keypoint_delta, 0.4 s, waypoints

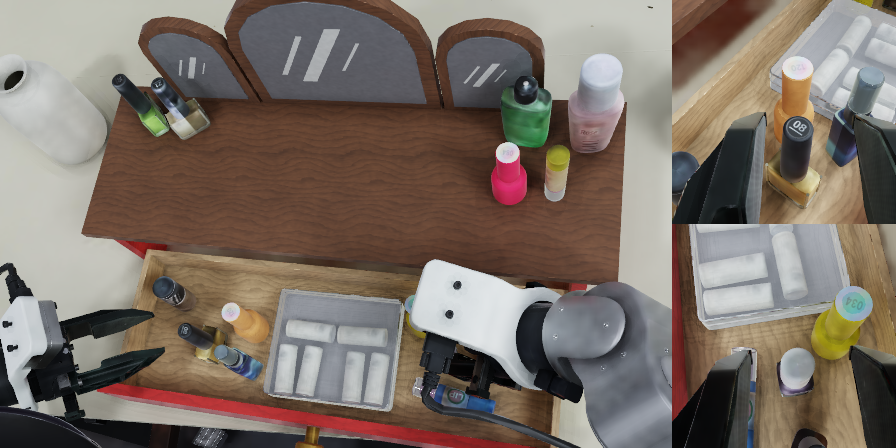R -51 594 131, -68 70 21, 31 1 95, 31. L -304 588 145, 83 42 35, 39 -1 -92, 30. Camera 709, -21 91 36, 97 23 0

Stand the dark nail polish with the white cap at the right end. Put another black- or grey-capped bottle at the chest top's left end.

R492540503498500496501500504 L517537510501500496497500504
